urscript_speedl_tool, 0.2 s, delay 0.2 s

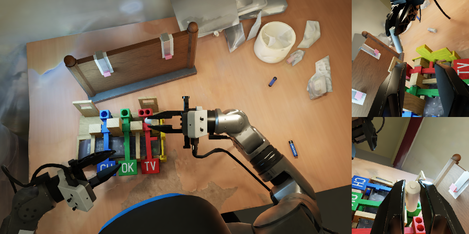R -49 529 182, -100 1 -1, -1 -40 91, 13. L -130 547 104, 83 21 51, 25 68 -69, 30. Camera 687, 0 94 34, 100 0 0

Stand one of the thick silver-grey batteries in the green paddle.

speedl(in_tool([-0.026, 0.061, 0.049, -0.39, -0.40, 0.43]), a=5) # right
rq_move(255) # right
speedl(in_tool([0.001, 0.002, 0.004, 0.00, -0.01, -0.01]), a=5) # left
rq_move(162) # left
